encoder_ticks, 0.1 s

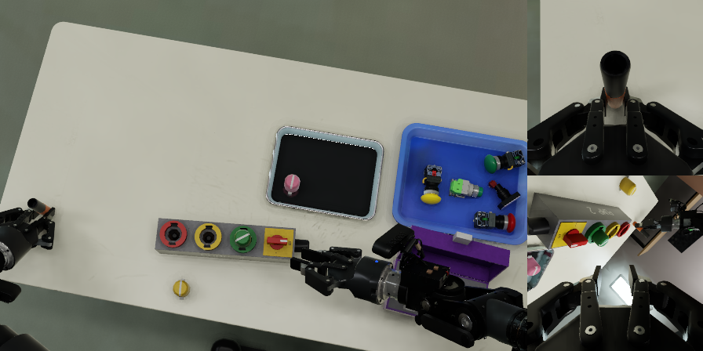R joints 88 -37 -43 102 -54 -13 30, 296 -33 187, 16 88 -44, -59 44 68, 37. L joints -44 56 44 -57 -124 -36 31, 319 507 28, 69 -15 -71, -21 -98 0, 23. Camera 135 9 1374, 25 4 -97, 18 -98 0
3050,1631,1557,3205,1437,1895,2391,37,1542,2681,2553,1399,638,1640,2395,23

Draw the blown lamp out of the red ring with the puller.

2897,1740,1653,3140,1364,1774,2394,38,1512,2705,2567,1371,665,1654,2393,8
